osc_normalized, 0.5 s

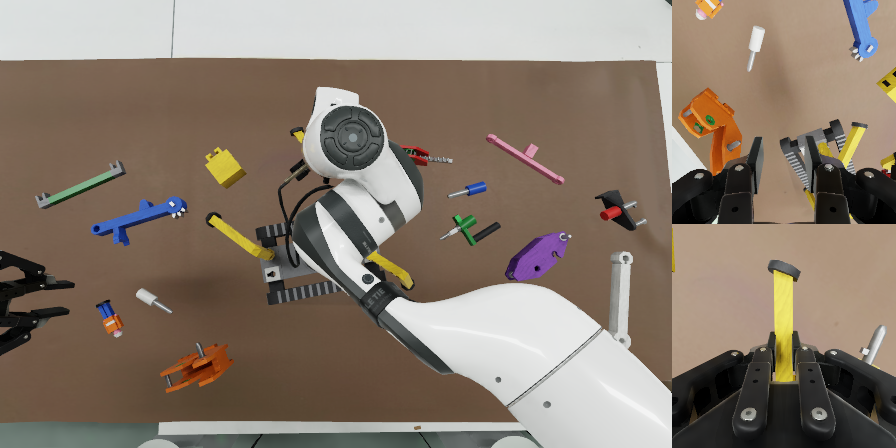R 681 35 69, 25 17 -95, 62 -78 2, 17. L 417 381 263, 2 -33 -94, 98 -20 9, 34. Camera 462 0 748, 11 0 -99, 0 -100 0

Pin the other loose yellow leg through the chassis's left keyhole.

[-0.085, -0.008, 0.425, 0.170, 0.188, -0.282, 1.00, 0.013, -0.057, 0.032, -0.035, -0.147, -0.408, 0.21]
